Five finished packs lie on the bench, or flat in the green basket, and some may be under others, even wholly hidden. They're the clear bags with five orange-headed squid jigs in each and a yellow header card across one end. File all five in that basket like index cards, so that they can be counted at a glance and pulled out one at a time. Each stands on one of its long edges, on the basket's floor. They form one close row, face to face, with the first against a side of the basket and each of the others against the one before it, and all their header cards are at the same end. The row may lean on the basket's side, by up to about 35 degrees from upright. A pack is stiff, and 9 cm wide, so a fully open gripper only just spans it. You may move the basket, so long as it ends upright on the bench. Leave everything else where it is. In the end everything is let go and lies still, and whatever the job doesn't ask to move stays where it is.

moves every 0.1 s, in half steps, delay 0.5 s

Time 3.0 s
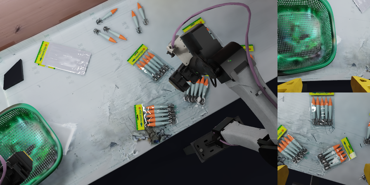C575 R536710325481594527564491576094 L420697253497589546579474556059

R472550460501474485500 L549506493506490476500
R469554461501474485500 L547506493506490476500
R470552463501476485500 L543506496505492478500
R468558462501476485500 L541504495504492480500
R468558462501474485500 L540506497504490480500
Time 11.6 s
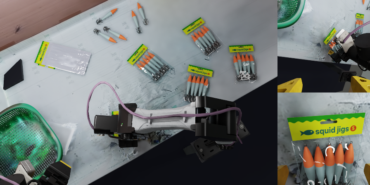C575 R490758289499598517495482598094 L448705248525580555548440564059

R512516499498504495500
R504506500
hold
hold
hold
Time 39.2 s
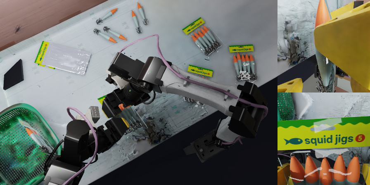C575 R484726297457584467569554548089 L489721281569554549546416529058

L500500500500500500488
L500500500500500500488
L500500500500500500488
hold
R501500503501500498514
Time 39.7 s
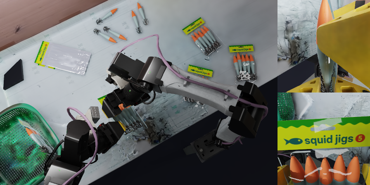C575 R484726297457584467569554548089 L489721281568554548546416530013

R500500500501500498505
R515476510
R527450521
R529442522
R548458528501506498500 L476478494498496508490
R569486524500512491500 L453460491495490518490
R583506527500518487500 L435438486496486525490
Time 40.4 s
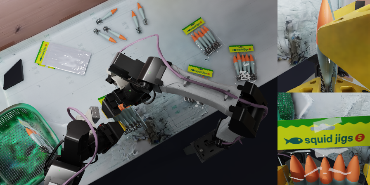C575 R485726297458584467570554548093 L489721281568555548546416530013

R564516516500512487500 L446436491503490520490
R563524518501512485500 L437448482502490522490
R565530523501514485500 L426468474496490525490
R578536528501518482500 L410468472491488529490
R562526524500514487500 L431464476497492523490
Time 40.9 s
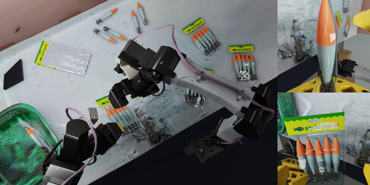C575 R492717303455585471573553543093 L486721280565560547549420535013

R561526522502514488500 L431466472496494525490
R565530523503514486500 L425474466491496525490
R577536526502518483500 L407472466489492528490
R560528523503514486500 L429476471492496523490
R561530522503512486500 L433486468489498524490
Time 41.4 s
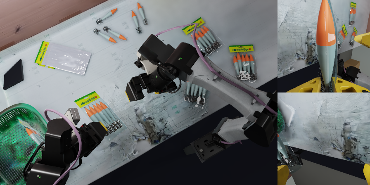C575 R507720309459588477583547531093 L472712279550569552556428542013

R566534522501514485500 L428494466484500525490
R577538526501518485500 L409492467483496527490
R562532520500512487500 L429492471486498522490
R560532519500510487500 L434500467483502523490
R564534521501512485500 L431504463481502524490
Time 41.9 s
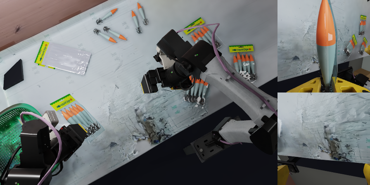C575 R517724313461591484588542521093 L459708276539577551561437548013

R576542523500516484500 L412506464480500525490
R560532519500512487500 L433504468484502521490
R558534520502510488500 L436510468481504519490
R561538522503512486500 L434516467478506520490
R573546525501516485500 L420522468475502521490
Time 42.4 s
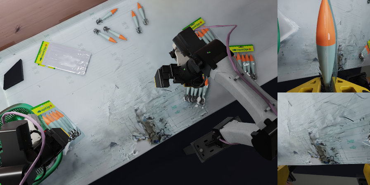C575 R530729318465593489593536509093 L444708273526586545567451556013

R557536521502512488500 L438518471479504518490
R550536520502510488500 L445526471479506518490
R550540520502510488500 L445534471477506517490
R558548522501512485500 L435548469474502518490
R549540519502510488500 L449542473476502515490
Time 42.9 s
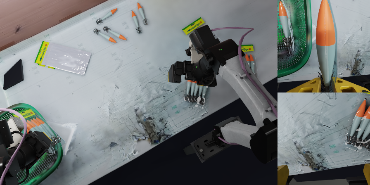C575 R543735323471596495596528495093 L429712269513593534570467563013

R539544516501506489500 L460556474475504514490
R535552514501506489500 L462562477473506513490
R540562515499510488500 L458578477468504512490
R532552513499506490500 L465560481475504509490
R525546513498504492500 L466580479471502512490
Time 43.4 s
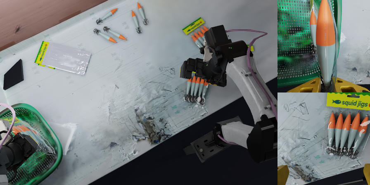C575 R552740327476597499596523484093 L419719266506597524572480566013

R519544515499502493500 L462608477465502515490
R519548510497502494500 L457632479458502518490
R517542507497502494500 L458630477458502518490
R511540506496500495500 L459638478458502518490
R507530504 L462638477459500517490
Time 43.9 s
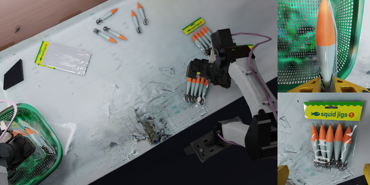C575 R559747329480598502595520478093 L416725265503599515574487566013

R507524499496498495500 L465636472457500516490
R507520495496498495500 L465636472458500514490
R507518495495498497500 L466636470459500512490
R506516492493498496500 L466636470459500512490
R506516492493498496500 L466636470459500512490
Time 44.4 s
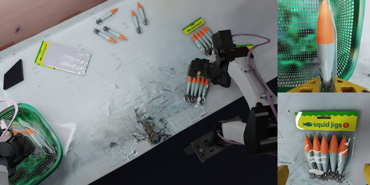C575 R560753331482598504595518475093 L415726266501599516575489565013

R505514491495498497500 L466636470458500511490
R504510493 L466636470458500511490
R502504496 L466636470458500511490
L466636470458500511490
L466636470459500512490
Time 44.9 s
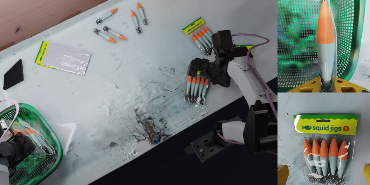C575 R561754332482598504595518475093 L414726266500599516575490565013

L466636470459500512490
L466636470458500511490
L500500500500500500490
hold
L497498496
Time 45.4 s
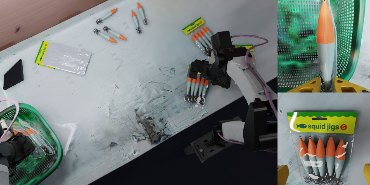C575 R561755331484599502596516476093 L414726266500599516575490565013

L496504495
L497504496
L497504496
L499504497
R494506503 L499492497
R490514506 L499478497
R490526506 L491470491488500501490
R492534502 L487464482483502502490
R496536495 L478472465475502505490
R497532494 L473484449468502505490
R496520498 L474500443465500506490
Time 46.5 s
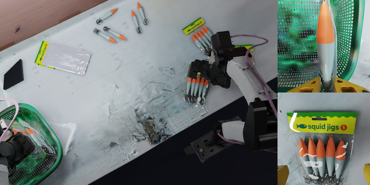C575 R561756331484599502596516476093 L414726267500599515575490565013

R495510502 L480510448465502506490
R495504502 L490532460475502505490
R496504500 L494548469483502502490
R496504498 L499562477488500501490
R496504495 L500560484493500501490
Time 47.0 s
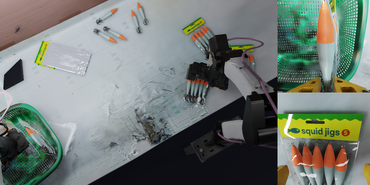C575 R561762330484599501596516476093 L410723266497600506575498566013

R497504494 L497548494
R497502496 L497538496
L497530496
L500524496
L501520494
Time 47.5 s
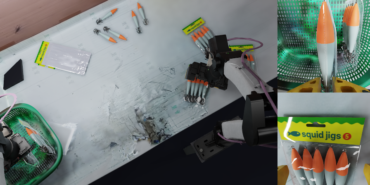C575 R561762331483599502596517476093 L409733262497600495576505565013

L502518492
L503518490
L504518488493500501490
L506518489493500501490
L507514488493500501490
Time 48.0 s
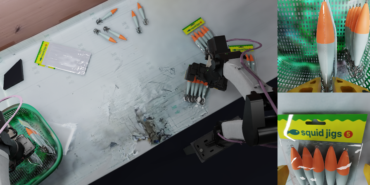C575 R560762330483599502595516475093 L409739262496600497576505565013

L505508487493498501490
L503502486493498501490
L504500484493498501490
L504500484493498501490
L504500484494498499490
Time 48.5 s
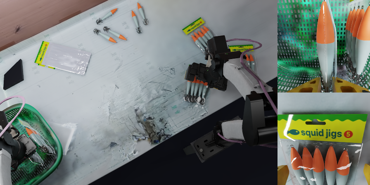C575 R560763330483599502595516475093 L409743263496600497576505565013

L506500485494498499490
L506500485494500499490
L504498488
L504498493
L502498496
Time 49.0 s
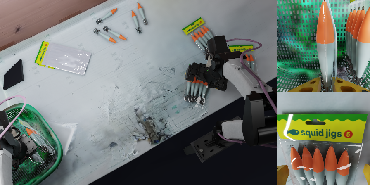C575 R560763330484599502595516475093 L409744263495600497576506565013

hold
hold
hold
L504506509504500500490
L508514515506500501490
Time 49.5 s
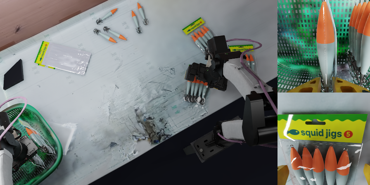C575 R560763330484599502595516475093 L409744261496600494576507565013

L514514521506500501490
L514510528508498502490
L523506537504498505490
L530504541499498506490
L522504535499498506490
L518500535497496505490
L516502529496496507490
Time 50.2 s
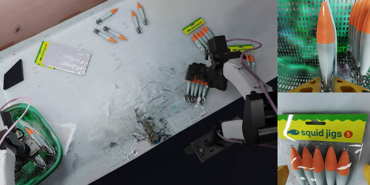C575 R560762331483599502595516475093 L411745262494600494576508565013

L516502529494496506490
L512502525496496507490
L503500515497496505490
L499498511
L492500507505498496490
